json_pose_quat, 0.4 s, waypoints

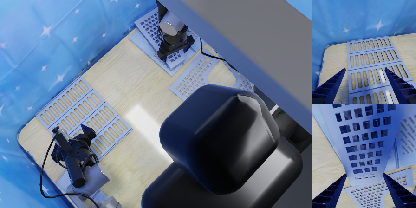R 404 -326 51, 0 0 -100, -29 -96 0, 92. L 441 203 111, 79 -15 -59, -17 -98 2, 102. Camera 89 97 1156, 19 -19 -96, -70 -71 0
{"right": {"position": [0.404, -0.326, 0.051], "rotation": [0.000, -0.989, 0.147, -0.002], "gripper": 0.092}, "left": {"position": [0.441, 0.203, 0.111], "rotation": [0.049, 0.889, -0.072, 0.450], "gripper": 0.102}}

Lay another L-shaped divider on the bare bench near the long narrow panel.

{"right": {"position": [0.313, -0.262, 0.051], "rotation": [0.000, -0.999, -0.047, 0.001], "gripper": 0.072}, "left": {"position": [0.441, 0.203, 0.110], "gripper": 0.103}}
